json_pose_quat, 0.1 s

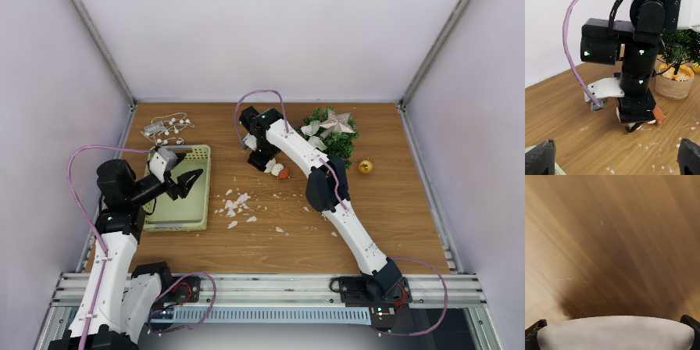R 428 9 30, 13 -2 -99, 81 -57 12, 68. L 272 211 251, 70 -69 -18, -71 -71 0, 65. Camera -112 19 849, 51 0 -86, 0 -100 0
{"right": {"position": [0.428, 0.009, 0.030], "rotation": [0.040, 0.885, 0.460, 0.055], "gripper": 0.068}, "left": {"position": [0.272, 0.211, 0.251], "rotation": [0.246, 0.711, -0.292, 0.591], "gripper": 0.065}}

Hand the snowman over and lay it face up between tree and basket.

{"right": {"position": [0.429, 0.000, 0.022], "rotation": [0.042, 0.884, 0.464, 0.040], "gripper": 0.057}, "left": {"gripper": 0.066}}
